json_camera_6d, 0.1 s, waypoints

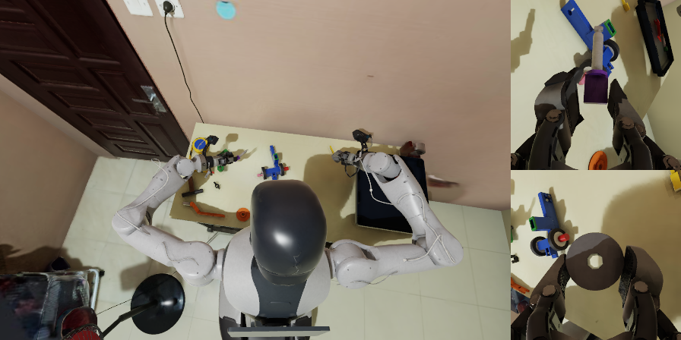R 389 -62 1093, -39 -20 90, 86 27 44, 52. L -106 -58 1148, 86 -17 49, 51 15 -85, 24. Camera 1227, -1 -34 -94
{"right": {"position": [0.389, -0.062, 1.093], "rotation": [0.328, -0.943, -0.065, 0.859, 0.269, 0.436], "gripper": 0.052}, "left": {"position": [-0.106, -0.058, 1.148], "rotation": [-0.066, -0.974, -0.217, 0.510, 0.154, -0.846], "gripper": 0.024}}

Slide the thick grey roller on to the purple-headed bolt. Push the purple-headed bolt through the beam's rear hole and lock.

{"right": {"position": [0.350, -0.071, 1.100], "rotation": [0.335, -0.942, -0.027, 0.841, 0.286, 0.459], "gripper": 0.010}, "left": {"position": [-0.099, -0.066, 1.148], "rotation": [-0.099, -0.984, -0.149, 0.455, 0.089, -0.886], "gripper": 0.000}}
